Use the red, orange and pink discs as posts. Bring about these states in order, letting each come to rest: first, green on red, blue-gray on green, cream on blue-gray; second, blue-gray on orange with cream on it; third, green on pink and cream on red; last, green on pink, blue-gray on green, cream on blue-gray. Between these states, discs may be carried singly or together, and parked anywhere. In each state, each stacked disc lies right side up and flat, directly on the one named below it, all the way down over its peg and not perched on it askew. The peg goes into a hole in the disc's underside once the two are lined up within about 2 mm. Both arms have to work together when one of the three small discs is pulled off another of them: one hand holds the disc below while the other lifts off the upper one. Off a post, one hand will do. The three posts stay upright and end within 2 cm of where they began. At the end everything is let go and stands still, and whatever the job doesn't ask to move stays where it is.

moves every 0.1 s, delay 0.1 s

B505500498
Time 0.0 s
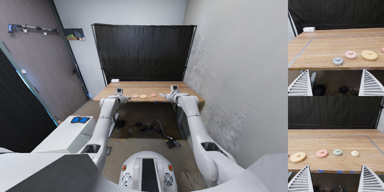C530 R560606444497540592600500503119e554591287 L448612442498544590600504501119e438591285 E500530

B510500499
B515500500
B519500500
B521500500
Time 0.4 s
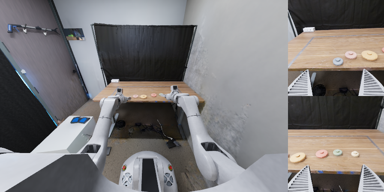C529 R562607444497540592600500503119e556593287 L450614442498544590600504501119e440593285 E500530

B521500500
B521500499
B521500500
B521500500
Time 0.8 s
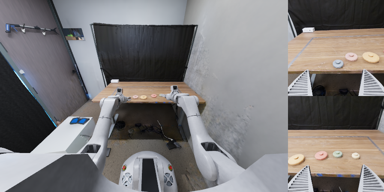C530 R559606439498540592600500502119e551591281 L447613438499544590600504500119e435592281 E500530

B521500500
B522500500
B522500500
B522500500
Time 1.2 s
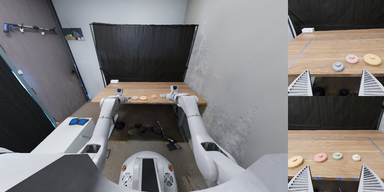C530 R561605444497540592600500503119e555590287 L449611442498544590600504501119e439591285 E500530

B522500500
B521500500
B521500500
B521500500
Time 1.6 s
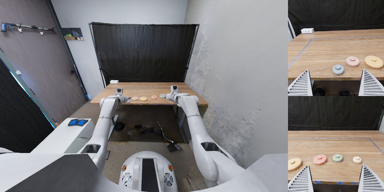C529 R561602440498540592600500502119e554587283 L449608439498544590600504500119e438587282 E500530

B521500500
B521500500
B521500500
B521500500
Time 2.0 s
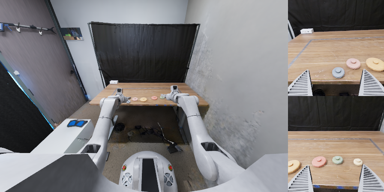C530 R558608441498540592600500503119e551593283 L445614439498544590600504500119e435593282 E500530

B522500500
B522500500
B522500499
B522500500
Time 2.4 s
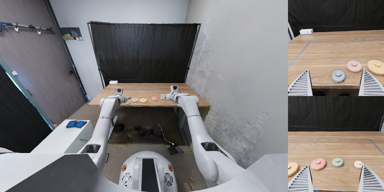C529 R560602440497540592600500503119e553587282 L447608438498544590600504500119e437587281 E500530

B521500500
B521500500
B521500500
B521500500
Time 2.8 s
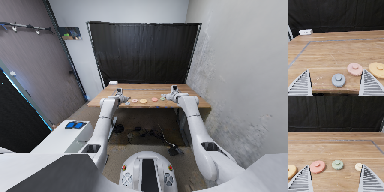C530 R560612445498540592600500502119e552597288 L447619444498544590600504500119e437598287 E500530

B522500500
B522500500
B522500500
B521500499
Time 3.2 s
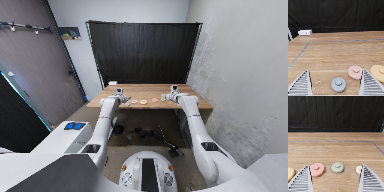C530 R561605444498540592600500502119e554590286 L449612442499544590600504500119e438591286 E500530

B521500500
B521500500
B521500500
B521500500
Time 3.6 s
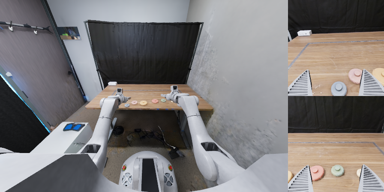C529 R560604446496540592600500505119e556589289 L448611442496544590600504502119e441590285 E500530

B522500500
B522500500
B522500500
B522500500
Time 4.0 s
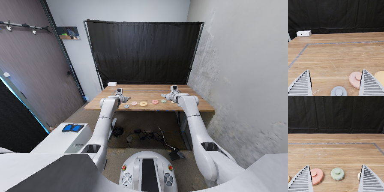C529 R559607444498540592600500502119e551592286 L446613443499544590600504500119e435592286 E500530

B521500500
B521500500
B521500500
B521500500
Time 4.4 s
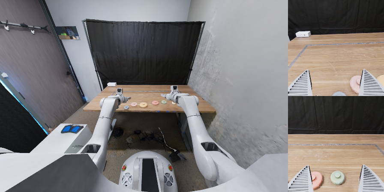C530 R560605446497540592600500503119e554590288 L448612443497544590600504501119e439591286 E500530

B521500500
B522500500
B522500500
B522500500
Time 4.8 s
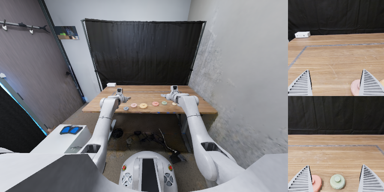C529 R561604445498540592600500502119e553589287 L449611444499544590600504500119e437590287 E500530

B522500500
B521500500
B521500500
B521500500
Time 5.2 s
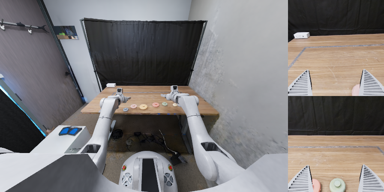C530 R560605444497540592600500503119e554590286 L448612441498544590600504501119e439591284 E500530

B521500500
B521500500
B521500500
B521500500
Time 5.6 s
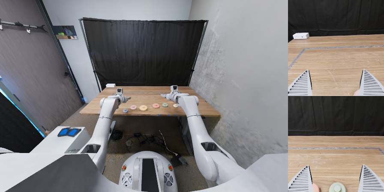C530 R561608444497540592600500503119e554593286 L448615442498544590600504501119e439594285 E500530

B522500500
B522500500
B522500500
B522500500
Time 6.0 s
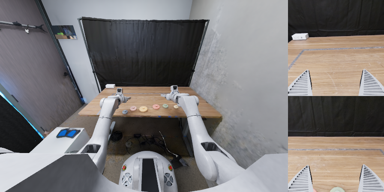C530 R561606445497540592600500503119e554591287 L448612442498544590600504501119e439591286 E500530

B521500500
B521500499
B521500500
B521500500
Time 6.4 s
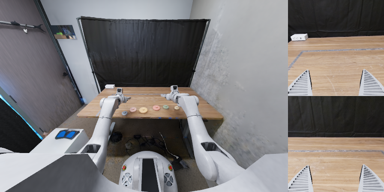C530 R560608444496540592600500504119e556593286 L448615440497544590600504502119e440594284 E500530

B521500500
B522500500
B522500500
B522500500
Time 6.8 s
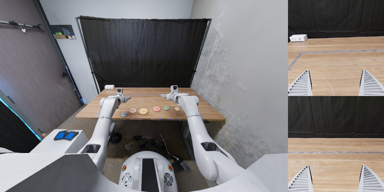C529 R560605445497540592600500503119e554590288 L447612443498544590600504501119e438591286 E500530

B522500500
B521500500
B521500500
B521500500
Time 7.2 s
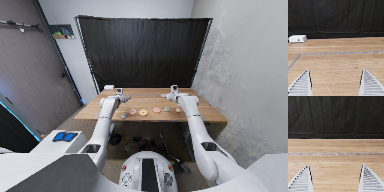C530 R561609444498540592600500502119e553594286 L449615443499544590600504500119e437594286 E500530

B521500500
B521500500
B521500500
B522500500
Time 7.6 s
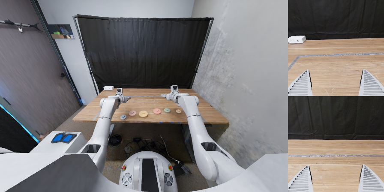C529 R561606442498540592600500502119e553591284 L448613440499544590600504500119e438592284 E500530

B522500500
B522500500
B517500500
B511500500
